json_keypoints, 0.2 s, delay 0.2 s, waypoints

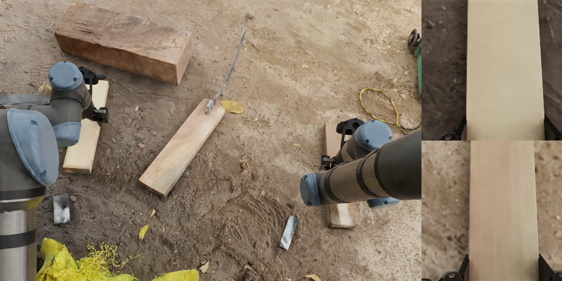R 596 -479 32, 23 -8 -97, -14 -99 4, 68. L 772 262 19, 24 1 -97, -7 -100 -2, 75. Camera -18 -7 1160, 54 -8 -84, -4 -100 7
{"right": {"points": [568.7, -469.4, 149.0, 602.2, -435.1, 30.5, 589.6, -521.9, 34.4]}, "left": {"points": [743.3, 261.2, 135.8, 768.3, 214.8, 18.0, 774.7, 309.3, 20.3]}}

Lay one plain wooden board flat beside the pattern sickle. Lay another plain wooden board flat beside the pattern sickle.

{"right": {"points": [567.3, -465.2, 168.6, 599.3, -450.0, 51.5, 592.9, -497.0, 53.3]}, "left": {"points": [742.6, 261.0, 150.6, 769.7, 234.9, 33.4, 773.3, 289.2, 34.8]}}
